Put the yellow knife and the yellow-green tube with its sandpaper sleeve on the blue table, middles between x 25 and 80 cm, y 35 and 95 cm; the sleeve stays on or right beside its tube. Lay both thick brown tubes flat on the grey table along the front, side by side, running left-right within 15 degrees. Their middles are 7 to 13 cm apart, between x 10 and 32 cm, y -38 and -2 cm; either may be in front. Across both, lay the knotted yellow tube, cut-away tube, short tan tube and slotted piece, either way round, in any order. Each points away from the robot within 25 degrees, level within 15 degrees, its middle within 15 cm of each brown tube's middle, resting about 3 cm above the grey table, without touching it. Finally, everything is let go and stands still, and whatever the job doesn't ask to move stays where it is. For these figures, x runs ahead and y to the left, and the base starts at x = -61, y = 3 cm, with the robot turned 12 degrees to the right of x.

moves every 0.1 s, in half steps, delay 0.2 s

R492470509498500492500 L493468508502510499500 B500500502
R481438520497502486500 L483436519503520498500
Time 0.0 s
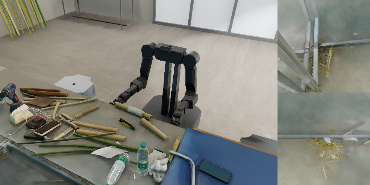C533 R441815639449554433416488554100e496793744 L562816571466554423413513547099e627793670

R461390532493504488494 L478382517499528498493
R451370539491506484494 L471360521497534499493
R451356535489506485493 L465344520493538499490
R453354531488504486500 L466344522495536499495
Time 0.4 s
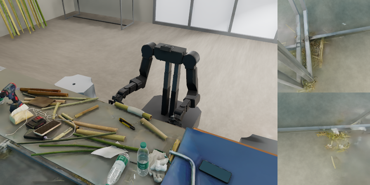C533 R438804645458562434416501554093e492792745 L560804576456561434422511562092e630791666

R454358533489504485495 L467350523495536499492
R453364538491506484500 L464354525496538500495
R453364538488506484494 L464360530496536498492
R454368540488506484500 L463366532496536498495
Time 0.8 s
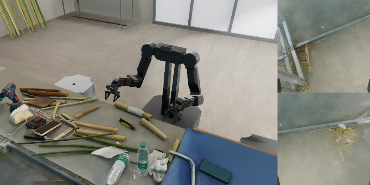C533 R432782652469567433418517555087e483788743 L554779581442565451440508580082e633785652

R447378549490508483494e414448510 L450374545497540499491e501436401
R446382551492508482500e399432532 L449386548498538497494e502424398
R445406557501512490495 L463420540492538491495
R457422543502514492500 L468444532494538494500
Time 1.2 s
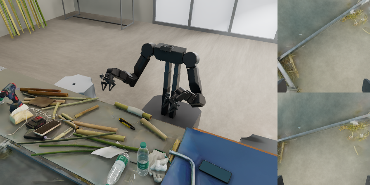C533 R422758662479569430427536558079e467777745 L546755590434569471466506594071e632774634

R482454524504508495500e435428555 L480476521497524495500e522446453
R478460526512518500500e435418551 L486484508498522492500e532430447
R478458531514528497500 L491490512498534485500
R475450533516528500500 L479482507498536485500
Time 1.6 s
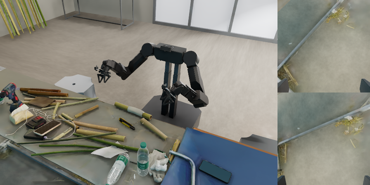C533 R417750668477573435437540567076e453762754 L541749596431570484485508599070e633763623

R468444537516530500500 L475484509502534487500e493426447
R469454538517530497494e439360539 L474486510502534487494e495418447
R466456542518530499494 L486492503499534482494
R463460544520532498495 L477490504501532486495
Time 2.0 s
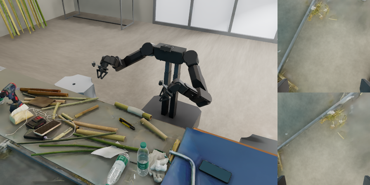C533 R411743675469581450456535583074e442741761 L537744601435576502514510598067e633750613

R462466542518532495500 L469490511502534487500e474422458
R452468550518536495500 L468490516502536487500e469414458
R450470554518538495500 L474490510501534486500
R467480535512522498500 L486500496503516489500
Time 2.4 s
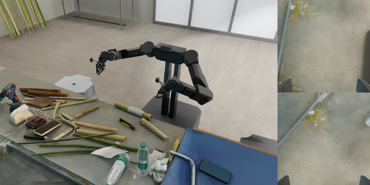C533 R405736683464588467477526594069e436718764 L533740606445581518542508590063e629736606

R470482533511520499495 L480500497502514492500e477446481
R473494534512524493495 L476498511502522492500e470440480
R466474533511524499500 L480492505500520491500
R472482527504516500500 L484496500502510496500
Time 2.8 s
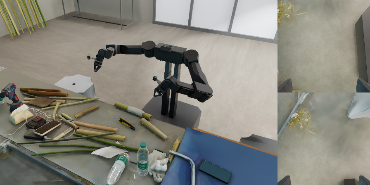C533 R400732690464592482494517598064e435702764 L530738608454585527558505581063e624724601

R480494525506514499500 L483504503502508496494e482460492
R483498523505514497500 L487502505502510495494e483446491
R480484518504514500500 L491496496499510494500
R482488517504512500500 L491498496502508496500
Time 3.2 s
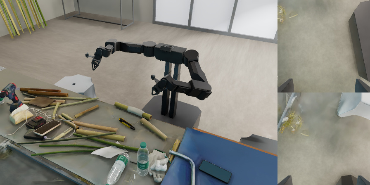C533 R397730693464593488502513599064e435695763 L528738610459586531564503577057e620717599

R484492516504510500500 L488504500504506495500e482460496
R487492514502510499500 L484500504502508496500e479448496
R486490512502510499500 L489494497497506495500
R489492509502508499500 L489498497501504497500
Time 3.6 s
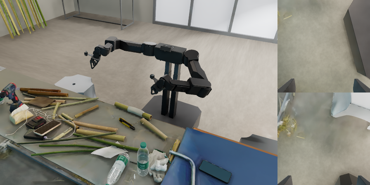C533 R395729697465594493509511599064e436690763 L527737611463587533569502572057e618710598

R492494502 L489504501
R496496498 L492502498e493478499
R498496497 L494500497e496478500
R498496497 L499500489
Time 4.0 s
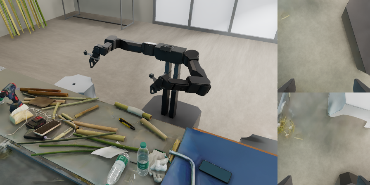C533 R394729698466594495512510599064e436688763 L526737612464586536571500570057e616706598

R498496497 L498504492
L497502495
hold
hold
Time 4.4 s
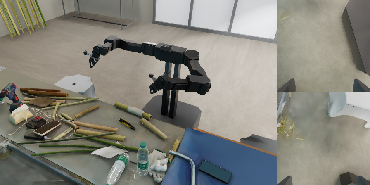C533 R394728698466594495512510599064e436688763 L526737611465587535571501571057e616704598

hold
hold
hold
hold
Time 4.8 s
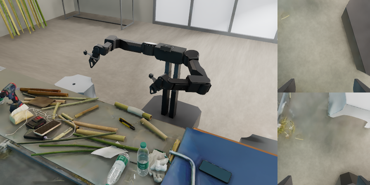C533 R394728698466594495512510599064e436688763 L526737611465587535571500571057e616704598

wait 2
B505500500
B510500500
B515500500
B519500500
B520500500
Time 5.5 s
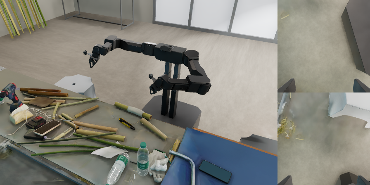C533 R393728696466594495512510599064e435688761 L525737609465587535571500571057e615704596

B520500500
B520500500
B520500500
B520500500
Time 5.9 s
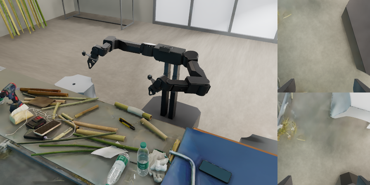C533 R391728692466594495512510599064e433688757 L523737606465587535571500571057e613704593

B521500500
B521500500
B521500500
B521500500
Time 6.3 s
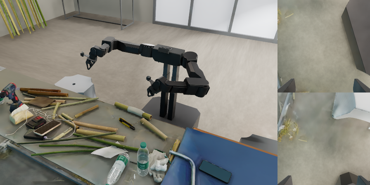C533 R388728688466594495512510599064e430688753 L520737601465587535571500571057e610704589

B520500500
B520500500
B520500500
B520500500
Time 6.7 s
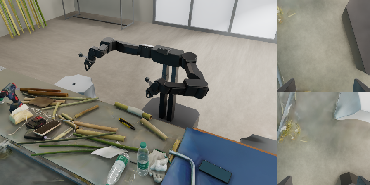C533 R386728683466594495512510599064e428688748 L517737597465587535571500571057e607704584

B520500500
B520500500
B520500500
B521500500
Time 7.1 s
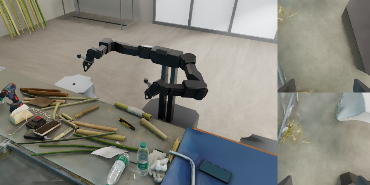C533 R384728680466594495512510599064e426688745 L515737593465587535571500571057e605704580

B521500500
B521500500
B521500500
B520500500
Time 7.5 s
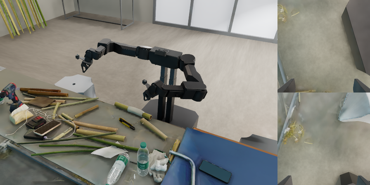C533 R381728675466594495512510599064e423688740 L513737589465587535571500571057e603704576

B520500500
B520500500
B520500500
B520500500
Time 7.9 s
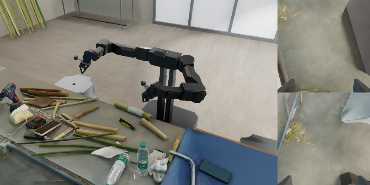C533 R379728671466594495512510599064e421688736 L510737584465587535571500571057e600704572

B520500500
B520500500
B521500500
B521500500
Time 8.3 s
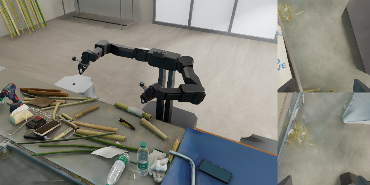C533 R376728667466594495512510599064e418688732 L508737580465587535571500571057e598704567

B521500500
B521500500
B520500500
B520500500
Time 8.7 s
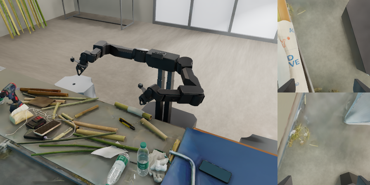C533 R374728663466594495512510599064e416688728 L506737576465587535571500571057e596704563

B520500500
B520500500
B520500500
B520500500
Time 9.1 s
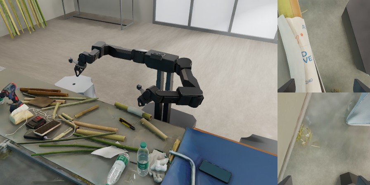C533 R371728658466594495512510599064e413688723 L503737572465587535571500571057e593704559

B520500500
B521500500
B521500500
B521500500
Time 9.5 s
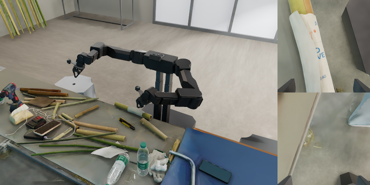C533 R369728654466594495512510599064e411688719 L501737567465587535571500571057e591704555

B521500500
B520500500
B520500500
B520500500
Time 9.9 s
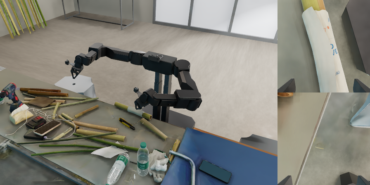C533 R367728650466594495512510599064e409688715 L498737563465587535571500571057e588704550

B520500500
B520500500
B521500500
B521500500
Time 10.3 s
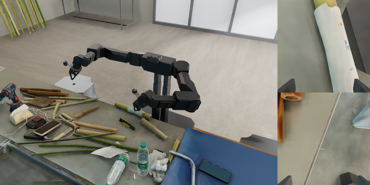C533 R364728646466594495512510599064e406688711 L496737559465587535571500571057e586704546

B521500500
B521500500
B520500500
B520500500
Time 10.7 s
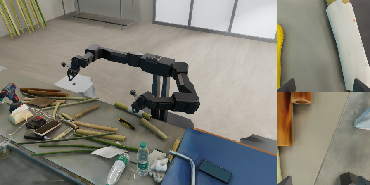C533 R361728641466594495512510599064e403688706 L493737554465587535571500571057e583704541

B520500500
B520500500
B520500500
B521500500
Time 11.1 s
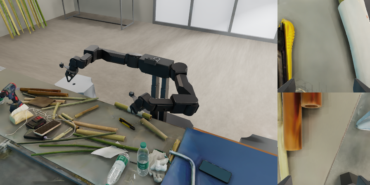C533 R359728637466594495512510599064e401688702 L491737550465587535571500571057e581704538

B521500500
B521500500
B520500500
B520500500
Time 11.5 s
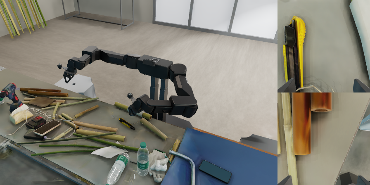C533 R357728633466594495512510599064e399688698 L489737546465587535571500571057e579704533

B520500500
B515500500
B510500500
B506500500
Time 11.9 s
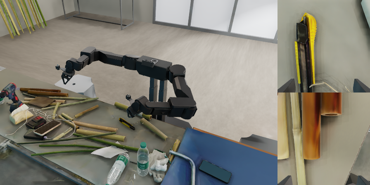C533 R354728629466594495512510599064e397688694 L486737542465587535571500571057e577704530

hold
hold
hold
hold
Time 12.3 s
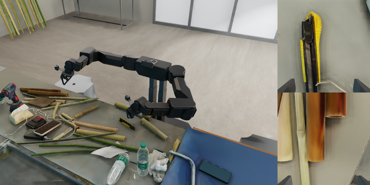C533 R354728628466594495512510599064e396688692 L486737541465587535571500571057e576704528

R481504499
R461508497
R442512496497504499495
R435514495496504500495
R429512497495504498494e495498480
R430512498495504498500e496494477
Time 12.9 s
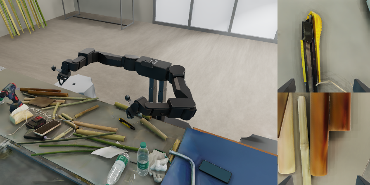C533 R344729627464593493511511599059e395689690 L486737541465587535571500571057e576704528

R423504502498506504500
R428508499496504500500
R430516498496504498500
R429518501496506498500
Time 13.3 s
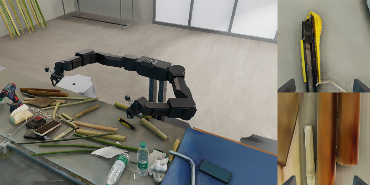C533 R329731625464593490510514598056e394689684 L486737541465587535571500571057e576704528

R456510504497506499500
R465518506497506499494
R464524502497502499494
R463530503
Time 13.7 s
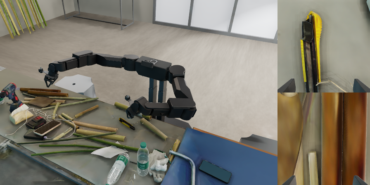C533 R321733625464593489511516598053e393690679 L486737541465587535571500571057e576704528

R478518501
R487516501
R487518501
R489524501
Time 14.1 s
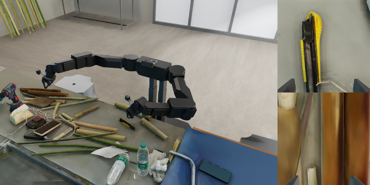C533 R315737625464593489513516598050e392691675 L486737541465587535571500571057e576704528

R491520500
R492516498
R492516498
R494518497
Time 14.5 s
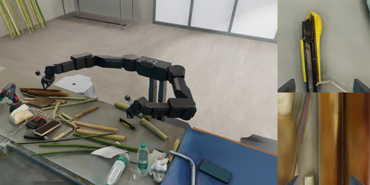C533 R313740626464593490513516598050e392692674 L486737541465587535571500571057e576704528

R495516498
R497512499
R499506498
R501504497
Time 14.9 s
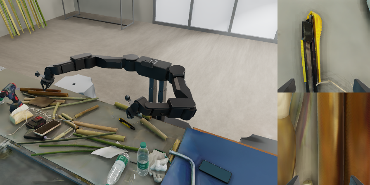C533 R312742626464593490513516598050e392693673 L486737541465587535571500571057e576704528

R501504497
R502504495
R502504496
R502504496
hold
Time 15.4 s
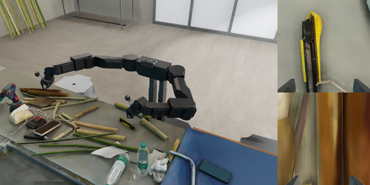C533 R312742626464593489513516598050e392693673 L486737541465587535571500571057e576704528

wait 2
R501506497
R500512496
R501512497
R501512497
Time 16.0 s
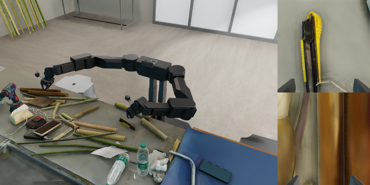C533 R312743626464593489513516598050e392694673 L486737541465587535571500571057e576704528

R500512500
R499512503
R498510501
R498506501
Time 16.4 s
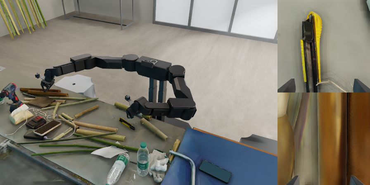C533 R312746625465593489513516598050e392695672 L486737541465587535571500571057e576704528

R499508503
R499508503
R499508503
R500506509
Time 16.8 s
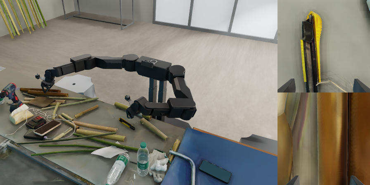C533 R312747625465593489513516598050e391695672 L486737541465587535571500571057e576704528

R501506513
R502504515
R502500520
R501500522
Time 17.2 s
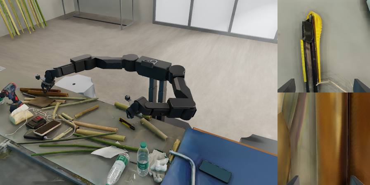C533 R312748625465593489513516598050e391696673 L486737541465587535571500571057e576704528

R500500525
R501502530
R500502525
R501502527
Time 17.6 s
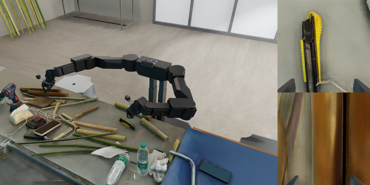C533 R313747627464593488512517598050e392696675 L486737541465587535571500571057e576704528

R501504530
R500504532
R501504534
R501506534
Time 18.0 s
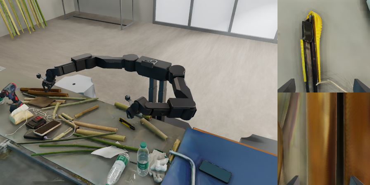C533 R313747629464593488511517598049e392696677 L486737541465587535570500571057e576704528

R501508534
R503508533
R503510530
R501504527
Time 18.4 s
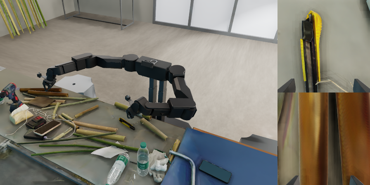C533 R313747631464592487511518598049e392696680 L486737541465587535570500571057e576704528

R500500500500500500500
hold
hold
hold
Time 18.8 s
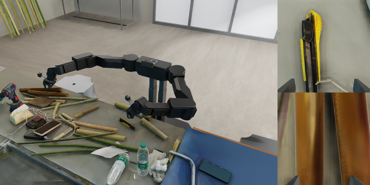C533 R313747632464592487511518598049e392696681 L486737541465587535570500571057e576704528

R502494499503500498500 L492512493
R503486494506500499500 L481524487
R512488480511500499500 L472538483e472496500
R518490467512500500500 L472548486e472496500
R512504468508498502500 L483554491499496494500
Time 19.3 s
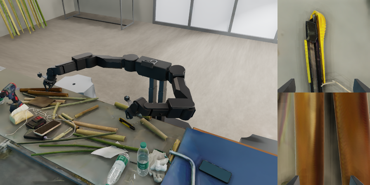C533 R315746631466594491512514598049e392695679 L482740540463586535571502570057e573705528

R504518475505496502500 L480542502
R496528489 L484544516
R492536498 L486548520
R489532504 L487538519e489520501
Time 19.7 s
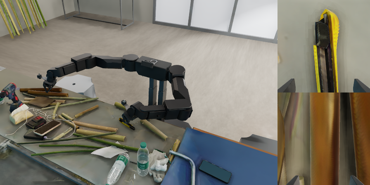C533 R316748626465593494511510599049e392695674 L479749540465588533570502571057e569706528

R488526507 L489530518e491516500
R489524504 L496530514
R489526501 L497530515
R493516499500502500467 L499524514502502499460
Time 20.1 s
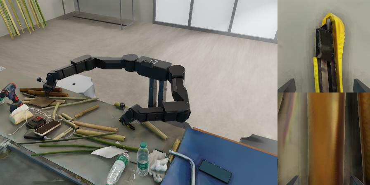C533 R314754626465594495511510599049e391697672 L476754541464587533570502572057e567710528

R497504502500502500467 L501512511502502499460
R498498501500500500480 L502506508502502499468
R498500501500500500482 L500506509502502499481
R497498499500500500482 L500506509502502499481
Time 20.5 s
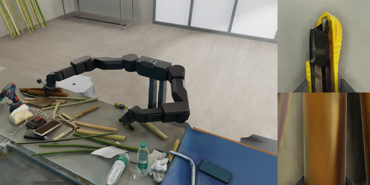C533 R313756626465594495512509599035e391699671 L476756542464587533570501572031e567711528

R498498501500500500482 L500506509503502501481
R498486501 L497500502
R498474501 L493494495
R500446500 L490456494
